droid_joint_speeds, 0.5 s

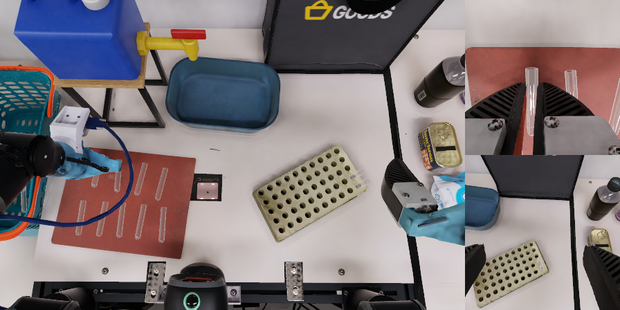R joints 0 43 -66 1 71 0, 209 -282 459, 73 3 -68, 5 -100 1, 96. L joints -7 86 -46 1 44 0, 281 266 177, 19 -1 -98, -10 -100 -1, 9. Camera 112 -23 849, 28 0 -96, 0 -100 0

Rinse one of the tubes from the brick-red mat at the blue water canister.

[0.00, 0.00, 0.00, 0.00, 0.00, 0.00, 0.00, -0.56, -0.58, 0.55, 0.16, -1.12, -0.68, 1.00]
